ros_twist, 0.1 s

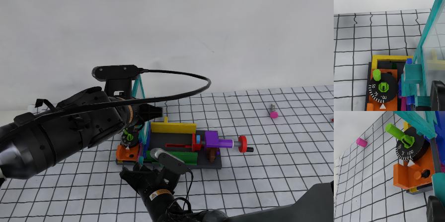R 285 123 88, 78 41 -47, -5 -70 -71, 13. L 360 122 227, 71 -8 -70, -7 -100 4, 7. Camera 24 39 577, 69 2 -72, -1 -100 -4

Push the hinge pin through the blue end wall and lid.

right_twist: {linear: {x: 0.042, y: -0.003, z: 0.000}, angular: {x: 0.00, y: 0.00, z: 0.00}}
right_gripper: {position: 0.000}
left_twist: {linear: {x: 0.000, y: 0.000, z: 0.000}, angular: {x: 0.00, y: 0.00, z: 0.00}}
left_gripper: {position: 0.000}
